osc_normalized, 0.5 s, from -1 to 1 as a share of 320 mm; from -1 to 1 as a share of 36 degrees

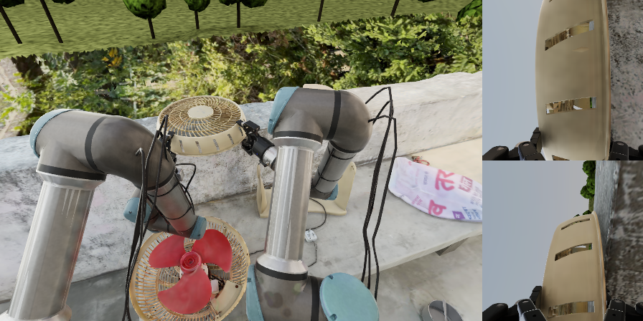R 661 -174 421, 87 48 15, 14 5 -99, 65. L 645 79 419, 91 -39 17, 16 -5 -99, 65. Camera -121 -1 937, 74 -17 -65, -23 -97 0

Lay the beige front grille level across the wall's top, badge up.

[0.001, 0.000, -0.008, 0.000, 0.000, 0.000, 0.42, 0.000, 0.000, -0.007, 0.000, 0.000, 0.000, 0.45]
